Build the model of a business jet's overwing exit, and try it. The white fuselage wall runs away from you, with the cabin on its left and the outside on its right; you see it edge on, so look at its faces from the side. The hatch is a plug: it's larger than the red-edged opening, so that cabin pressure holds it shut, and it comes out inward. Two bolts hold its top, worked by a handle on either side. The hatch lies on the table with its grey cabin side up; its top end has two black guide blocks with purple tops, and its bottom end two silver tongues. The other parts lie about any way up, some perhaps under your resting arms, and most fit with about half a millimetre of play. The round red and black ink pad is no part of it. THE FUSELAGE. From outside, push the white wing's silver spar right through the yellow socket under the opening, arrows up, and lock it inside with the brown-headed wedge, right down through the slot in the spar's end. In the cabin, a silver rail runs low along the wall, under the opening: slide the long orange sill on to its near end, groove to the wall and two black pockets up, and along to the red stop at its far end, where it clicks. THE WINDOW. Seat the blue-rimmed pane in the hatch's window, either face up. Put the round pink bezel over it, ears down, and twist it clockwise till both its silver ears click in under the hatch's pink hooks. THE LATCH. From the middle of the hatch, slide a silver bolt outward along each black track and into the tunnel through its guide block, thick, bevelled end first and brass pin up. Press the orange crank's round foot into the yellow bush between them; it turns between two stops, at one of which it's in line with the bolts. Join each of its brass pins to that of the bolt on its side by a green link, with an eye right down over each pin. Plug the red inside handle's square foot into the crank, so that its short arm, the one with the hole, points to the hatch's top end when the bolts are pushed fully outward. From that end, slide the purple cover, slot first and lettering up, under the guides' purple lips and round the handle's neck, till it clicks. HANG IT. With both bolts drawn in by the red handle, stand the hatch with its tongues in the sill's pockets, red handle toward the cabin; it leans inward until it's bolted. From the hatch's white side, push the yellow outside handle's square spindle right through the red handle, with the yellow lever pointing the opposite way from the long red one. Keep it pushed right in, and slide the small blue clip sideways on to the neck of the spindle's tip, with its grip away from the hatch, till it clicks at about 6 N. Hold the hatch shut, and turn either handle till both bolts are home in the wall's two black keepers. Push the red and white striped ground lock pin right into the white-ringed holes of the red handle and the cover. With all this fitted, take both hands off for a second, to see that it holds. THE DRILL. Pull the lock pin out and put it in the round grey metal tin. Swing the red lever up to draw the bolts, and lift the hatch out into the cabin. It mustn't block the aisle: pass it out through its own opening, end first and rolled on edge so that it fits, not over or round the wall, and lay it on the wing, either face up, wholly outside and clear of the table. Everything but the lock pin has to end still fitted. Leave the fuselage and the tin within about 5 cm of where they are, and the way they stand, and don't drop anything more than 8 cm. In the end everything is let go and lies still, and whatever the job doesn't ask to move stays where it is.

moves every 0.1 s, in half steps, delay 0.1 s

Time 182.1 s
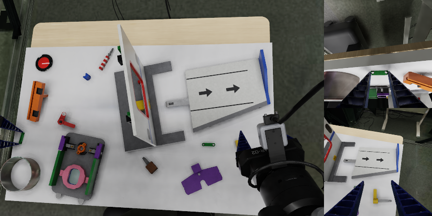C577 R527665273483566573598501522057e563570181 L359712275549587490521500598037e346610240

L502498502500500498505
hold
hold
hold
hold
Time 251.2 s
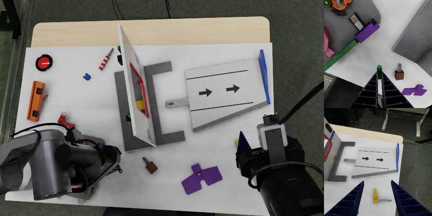C577 R527665273483566573598500522057e557577171 L440701251515599502578487561009e366626235

L486494499510552503492
L484494501510552503492
L486494501508554504492
L484494501508554506492
L484494503510552505492
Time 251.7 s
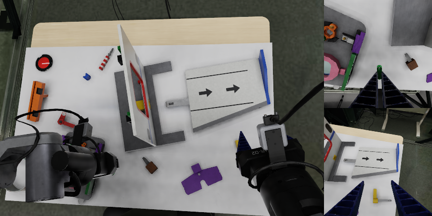C577 R527665273483566573598500522057e557577171 L436700251513599504598486515009e363622242

L484494501508554506492
L484494501508554506492
L484494503508552506492e495488518
L484494501506554506492e497488516
L484494501506552508492
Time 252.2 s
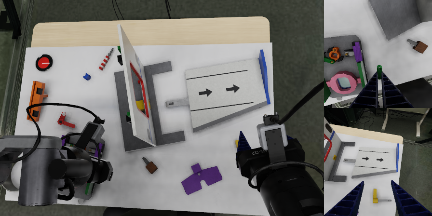C577 R527665273483566573598500522057e557577171 L431699251511599505594492466009e362617249

L482494503506552508492
L482494501506554508492
L482494503504554508492
L484494501504554508492
L484494505504554508492e505486520
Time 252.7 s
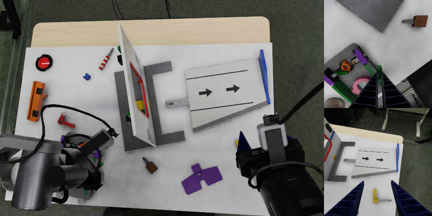C577 R527665273483566573598500522057e557577171 L427698252507600506567500425009e362612255

L484494503505554510492e507488518
L484496505505552510492
L486496505503552510492
L488494505503552510492
L488494507503554512492
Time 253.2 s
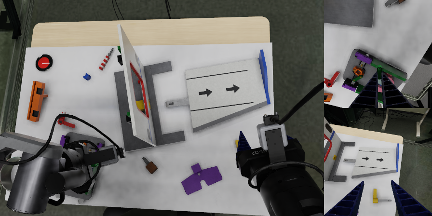C577 R527665273483566573598500522057e557577171 L423696254502600507523507403009e364608261

L485494511501554512492
L479494519501554512492
L477494529501552512492e503476520
L478494533501552514492e505476520
L480494539499550514492
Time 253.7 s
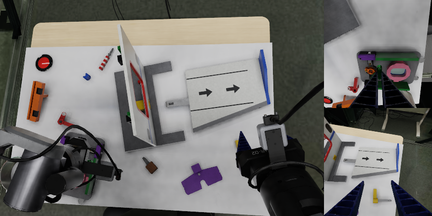C577 R527665273483566573598500522057e557577171 L419695258495600508473507404009e367602267

L482494541499552514492
L484504539499546512492
L484516533499540512492
L491538520500522508492e505522490
L496556508e503542474
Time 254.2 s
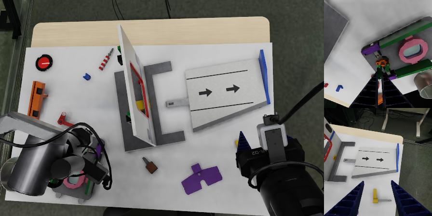C577 R527665273483566573598500522057e557577171 L415697267489599510436501423009e370597272

L498540496
L500514500
hold
hold
hold
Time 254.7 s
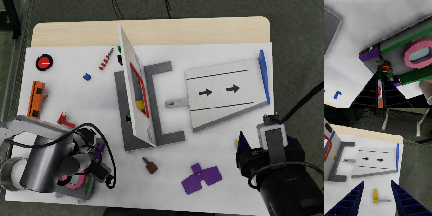C577 R527665273483566573598500522057e557577171 L415703267488599510436500423009e370602269

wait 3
L500504500
L498510500500502500492
L498512500500504500492
L496512500
L498508500e493512488
L498504500e494510490
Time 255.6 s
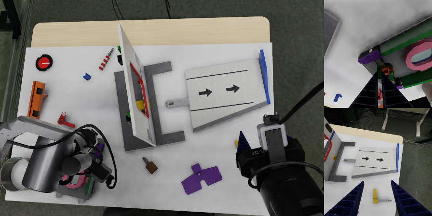C577 R527665273483566573598500522057e557577171 L415705267488599511434500425009e370603268

hold
L498498502
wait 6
L498500502
L498502502
L500504500
L500508500
L500508498
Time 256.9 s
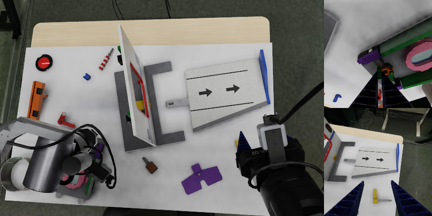C577 R527665273483566573598500522057e557577171 L414705268488599511434500424009e370604267

L502508498
L500510498e497514488
L500510498e495516486
L500506496
hold
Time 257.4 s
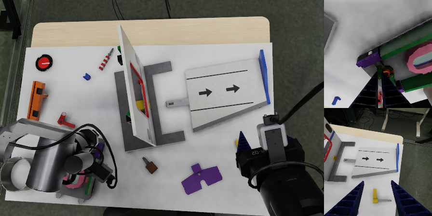C577 R527665273483566573598500522057e557577171 L414707268488599511434500425009e369606265

hold
hold
L500500498500502500514
L500500500500502500505
hold
hold
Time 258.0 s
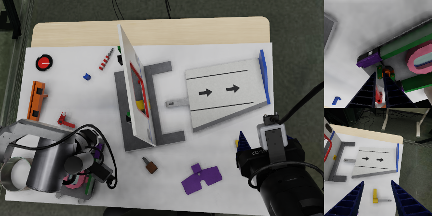C577 R527665273483566573598500522057e557577171 L415707268488599511434500425016e369606265

hold
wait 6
L502480498
L506458496
L493450514500490500506
L478452531500482498506
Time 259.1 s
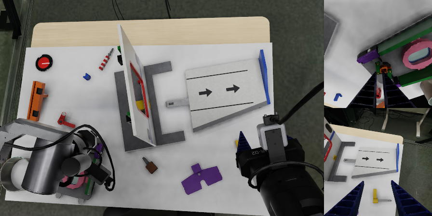C577 R527665273483566573598500522057e557577171 L414702267488599510435499424015e368604266

L460464548502476498517
L458476550502474498514
L460484550500474498509
L476490533500484498500
L479492529502486498514
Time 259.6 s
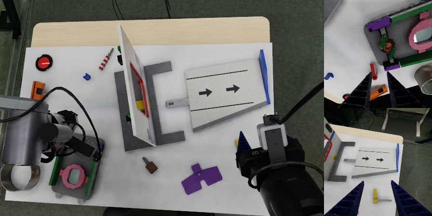C577 R527665273483566573597500522057e557577171 L405696277487599507451500413033e359596267

L481492525500486498513
L477492527500486500508
L483494523500490500500
L487494519502492500500e488498493
L491494516502494498500e490500493
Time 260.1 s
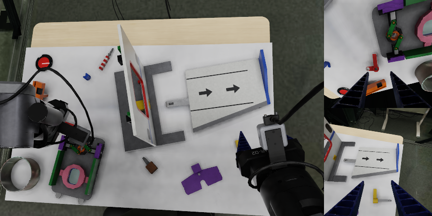C577 R527665273483566573597500522057e557577171 L400694282487599505460500409046e356593266

L489496511500494498500
L489498511500492500500
L491498510500492500500
L491498510500494500500
L494498508
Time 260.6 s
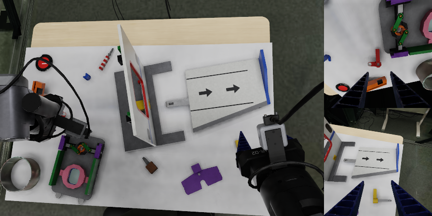C577 R527665273483566573597500522057e557577171 L398693284488599505464500407046e354593266

L498498504
hold
hold
L498522504502498502489
L496546504504498504489
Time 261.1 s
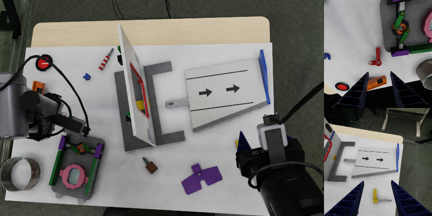C577 R527665273483566573597500522057e557577171 L397694286487599505465501406044e354593265

L498538496500500502493
L496534496500500502487
L496536502502498502488
L496538496502498502493
L498522498
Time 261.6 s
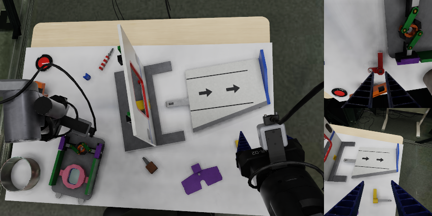C577 R527665273483566573597500522057e557577171 L396703286485599507466502406025e357598265

L498518498
L498520500
L496520498
L500512496
L500512498
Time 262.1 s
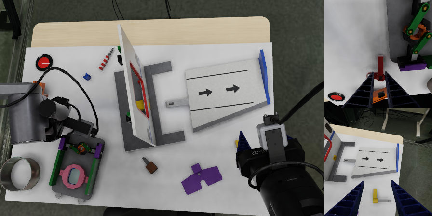C577 R527665273483566573597500522057e557577171 L396707287485599508467502406024e358600264

L500516498
L496516498
L498516498
L500510498
L500504496
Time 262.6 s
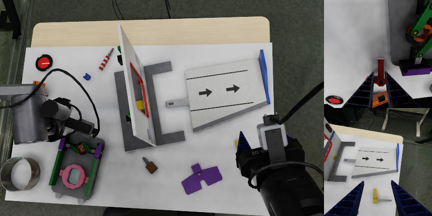C577 R527665273483566573597500522057e557577171 L395710287485599508467502406024e359602263

hold
hold
hold
hold
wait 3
L500502500500500502476
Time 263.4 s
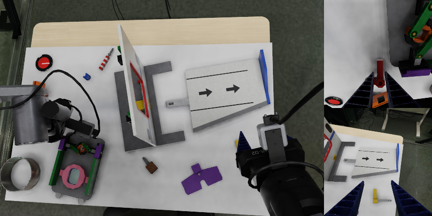C577 R527665273483566573597500522057e557577171 L395710286485599508466502406024e359602263

L500500500500500502476
L502500500500500500489
L502500502500500500491
L502500502500500500491
L502500502500500500491
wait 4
L502470500
L504440498
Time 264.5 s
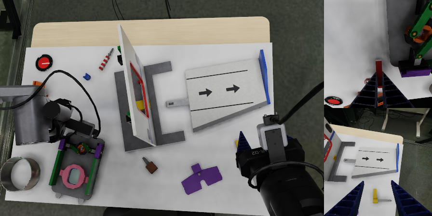C577 R527665273483566573597500522057e557577171 L395710286484598508466502406011e360602263

L512440497502486492491
L522454491503472484491
L523470483505460480491
L525478477505454478491
L527484477505452478491
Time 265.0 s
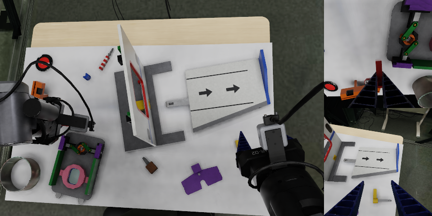C577 R527665273483566573597500522057e557577171 L398699283493599507490507401011e352597261

L527484477507452478491
L529482477507454478491e468516456
L527482475505454476491e469516451
L527482475505452476491
L525484475505452478491
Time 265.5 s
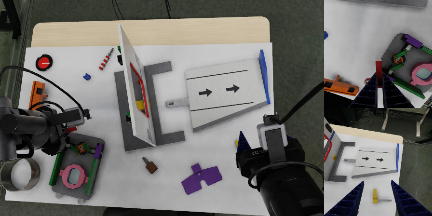C577 R527665273483566573597500522057e557577171 L405695277509599513535510407011e345600251

L527484475505454478491
L525484477505452478491
L523494479505456478491
L521506481505462480491
L511532485501480490491
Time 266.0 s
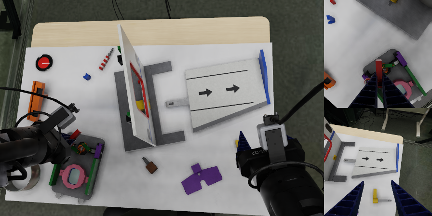C577 R527665273483566573597500522057e557577171 L411693271520595525571503430011e340604240

L508554492500494496491e516534469
L500538498e511524481
L498514498
L502498504
L502498504
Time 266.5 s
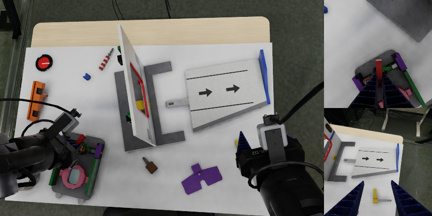C577 R527665273483566573597500522057e557577171 L412700269521594526576501435011e341609234

L502498504
L502498504
L502498504
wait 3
L500506500
L500512500
L498510498
L498512494
L500514494
L500512494
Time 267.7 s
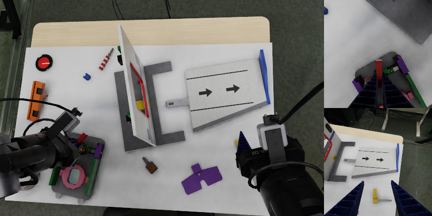C577 R527665273483566573597500522057e557577171 L412702270521594527576501435011e342610234

L500506496
L498504496
L498504496
L498504496
L498502494
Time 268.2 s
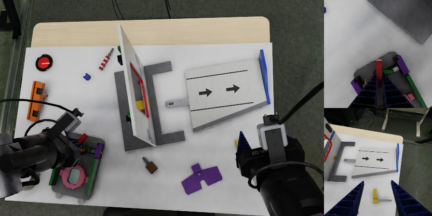C577 R527665273483566573597500522057e557577171 L412703270521594527576501435011e342610234

L500502494
L500502494
L498502496
L498502496
L498502496
L498502496
L498502496
L498502496
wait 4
L502500498
L504502496498500500491
L502500496
L502500500
hold
hold
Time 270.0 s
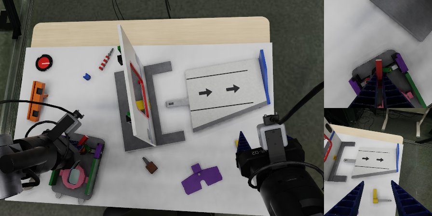C577 R527665273483566573597500522057e557577171 L412703269521594526576501435011e342610234

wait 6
L502498502
L502498504
L502498504
hold
hold
hold
hold
L500502502
L500504500
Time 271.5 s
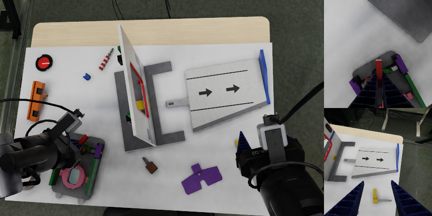C577 R527665273483566573597500522057e557577171 L413703269521594526576501435011e343610234

L500504500
L502506500
L502506500
L502506498
L500500500
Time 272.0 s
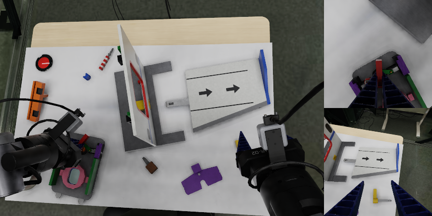C577 R527665273483566573597500522057e557577171 L413704270521594526576501435011e343611234

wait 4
L500498500
L500496500
L498496498
L496496494
L498498496
hold
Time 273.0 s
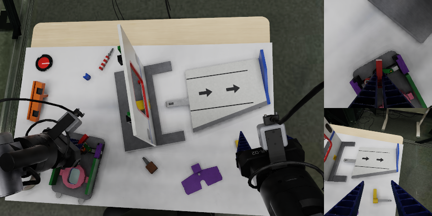C577 R527665273483566573597500522057e557577171 L413703269521594526575501434011e343610234

hold
hold
L500502496
L500502496
L500504498
L500506498
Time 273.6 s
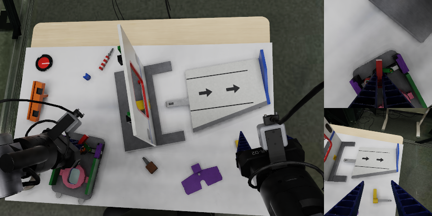C577 R527665273483566573597500522057e557577171 L412703269521594526576501435011e343610234

L502508498
L502506498
L502506498
L502508498
L500508498
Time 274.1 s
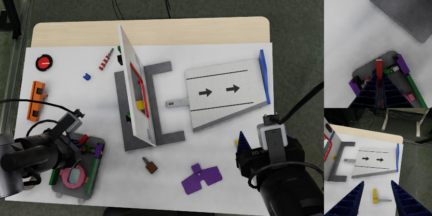C577 R527665273483566573597500522057e557577171 L412704269521594526576501435011e343611234

L500508498
L500500500
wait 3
L500502500
L500504500
L500504500
L500506500
L500506500
L500508500
hold
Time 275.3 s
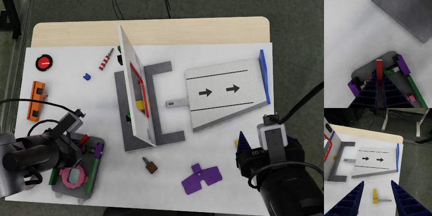C577 R527665273483566573597500522057e557577171 L412705270521594526576501435011e343611234

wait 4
L502498500
L500498500500490500491
L498498502500482500491
L498498502500478498491
L498500502500478498491
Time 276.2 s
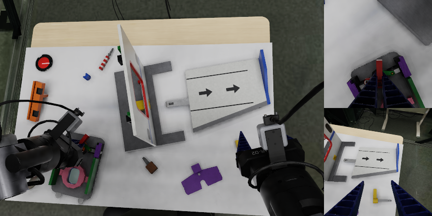C577 R527665273483566573597500522057e557577171 L412705270519594527580501439011e344612233

L498500502500478500491
L498498502500478500491
L498498500500486500491
hold
hold
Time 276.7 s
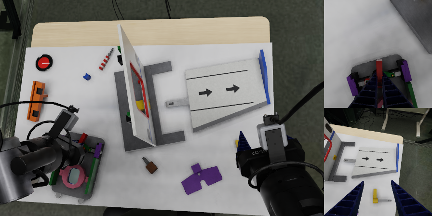C577 R527665273483566573597500522057e557577171 L411706270515594530589501454011e346615229

hold
L500498500500500500514
L502500500500500500505
L500500502
hold
hold
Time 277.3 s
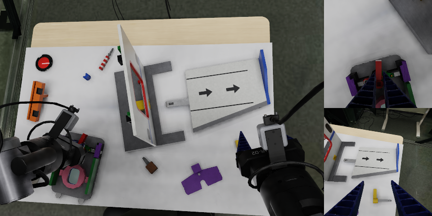C577 R527665273483566573597500522057e556578171 L412705270515594530589501454016e346615229

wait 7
R484516491488518507500 L498480494
R469530480477538513500 L495462488
R451530478473544517500 L497448484
R453530480475542515500 L497444482
R453530482477542515500 L499424490
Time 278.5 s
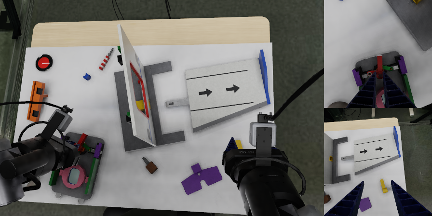C577 R522671268496577564599510495057e549591170 L410698268514594530589501454015e343613229

R453532478475542515500 L502408496
R453532478475542515500 L506438502e492490500
R455532480475544515500 L506478502e500502492
R455532480473544515500 L502500496
R457534478473542515500
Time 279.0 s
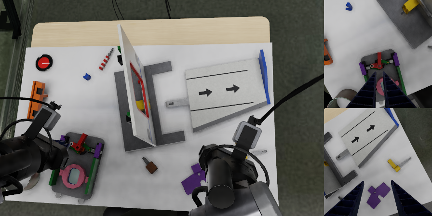C577 R512680261506590542587516453057e533613175 L410685268514594530589501454015e340609230

R457534478475542515500
R459536476475544513500 L502500496
R459536476473544513500 L502500496
R459536476473542515500
R459536476473542515500e484520543
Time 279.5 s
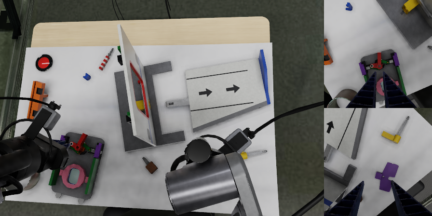C577 R501689255506598517559510420057e518625184 L410685268514594530589501455015e340609230

R459536474473544515500e496516540
R479522487484522507500
R494506496494506502500
hold
hold
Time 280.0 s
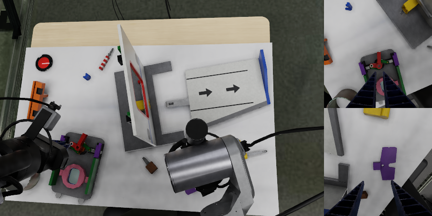C577 R495695251500600501539501408057e515628190 L410685267515594530589501455015e340609230

hold
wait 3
R500514500500500500489
R500524500500500500489
R500530498500500500493e532494504
R500528498e540492508
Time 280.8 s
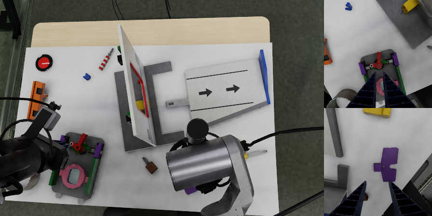C577 R495698251499600502538502408048e516628191 L410685267515594530589501455015e340610230

R504518498
R500516500500500500488
R500520500500500500488
R500522498500500500493e522494507
R500518500e526494509
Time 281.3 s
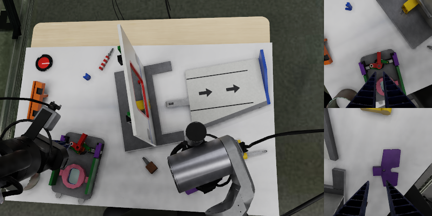C577 R495703251499600502538502408036e520627192 L410685267515594530589501455015e340610230

R504516500
R500516500
R500514498
R500512500
R500510500
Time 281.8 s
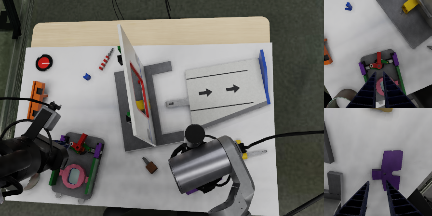C577 R495707251499600501538502408036e523627193 L410685267515594530589501455015e340610230

R500510500e510498505
R500510500e512498505
R502510500
R502510500
R502510500
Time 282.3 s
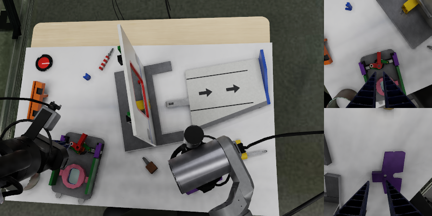C577 R495709251499600502538502408036e524627194 L410685267515594530589501455015e340610230

R500510500
R500510500
R500510500
R500510500
R498508500
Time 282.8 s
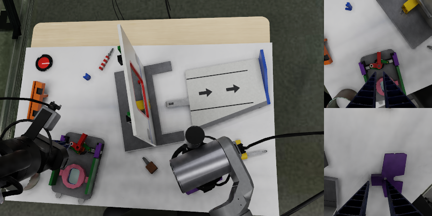C577 R495712251499600501538502408036e524627194 L410685267515594530589501455015e340610230

R498504500
hold
hold
hold
R500502500500500500465
R500502500500500500465
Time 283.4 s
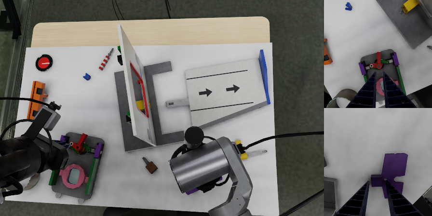C577 R495712251499600502538502408029e524627194 L410685267515594530589501455015e340609230

R500500500500500500478
R502500500500500500480
R502502500500500500480
R502502498500500500480
R502502498
R502500500
R502500500
R502502498
R500470498 L512492493509514484500
R498440500 L525482487518528467500
R488436503490510508490 L521482475520532465507
